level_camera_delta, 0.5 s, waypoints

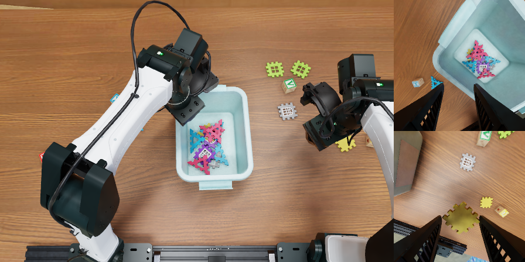R 286 739 265, -3 99 11, 88 -3 48, 62. L -39 735 324, 8 99 13, 67 5 -74, 51. Camera 896, -1 94 34, 100 1 0

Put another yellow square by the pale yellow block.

R615607525496456504494 L566563485522407482499
